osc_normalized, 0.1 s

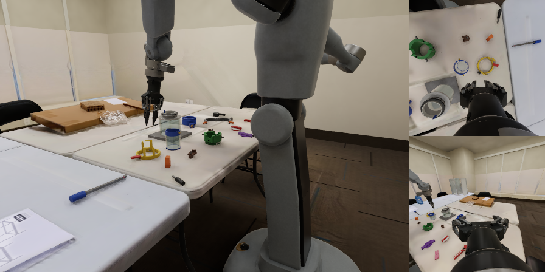R 300 -585 316, 84 47 -28, 48 -88 -3, 102. L 467 194 114, 9 14 -99, 22 96 16, 31. Camera -246 975 371, 49 -82 -29, -86 -51 0

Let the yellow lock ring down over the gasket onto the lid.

[0.000, 0.000, 0.000, 0.000, 0.000, 0.000, -1.00, -0.006, 0.022, -0.007, 0.000, -0.009, 0.045, 0.40]
